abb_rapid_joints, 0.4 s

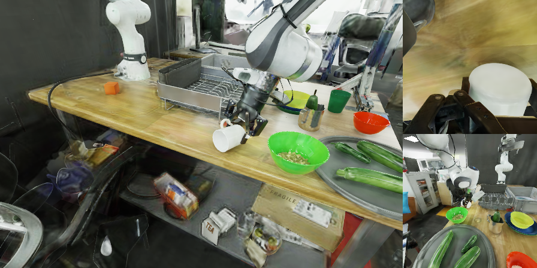R joints 2 48 11 -100 26 152 -118, 660 173 33, 7 33 -94, -97 -18 -13, 68. Camera 193 541 407, 75 -39 -54, -45 -89 2
MoveAbsJ [1.5,47.8,10.5,-100.1,25.8,151.7,-117.6], vmax, fine, tool0;
g_MoveTo 68.3;

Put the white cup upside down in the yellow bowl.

MoveAbsJ [1.0,37.6,9.3,-103.4,24.7,144.6,-115.2], vmax, fine, tool0;
g_MoveTo 27.9;
